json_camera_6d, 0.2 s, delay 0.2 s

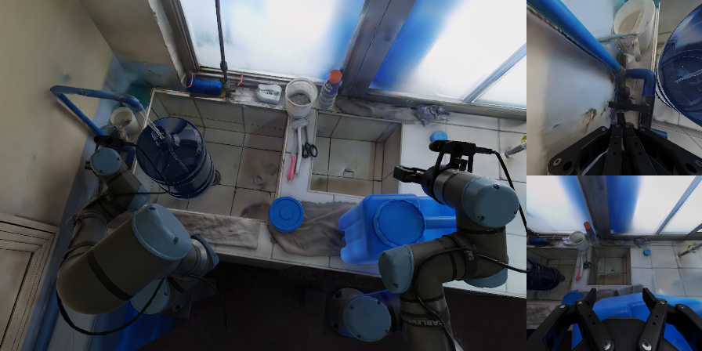R 387 -11 864, 6 -20 98, 99 11 -4, 88. L -545 -23 1204, -39 3 92, 91 13 38, 1. Camera 1245, 0 -29 -96
{"right": {"position": [0.387, -0.011, 0.864], "rotation": [0.100, -0.974, -0.205, 0.993, 0.110, -0.037], "gripper": 0.088}, "left": {"position": [-0.545, -0.023, 1.204], "rotation": [0.107, -0.991, 0.083, 0.914, 0.131, 0.384], "gripper": 0.001}}

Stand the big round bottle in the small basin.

{"right": {"position": [0.387, -0.011, 0.864], "rotation": [0.100, -0.974, -0.205, 0.993, 0.110, -0.037], "gripper": 0.088}, "left": {"position": [-0.540, -0.034, 1.169], "rotation": [0.107, -0.991, 0.082, 0.914, 0.130, 0.385], "gripper": 0.000}}
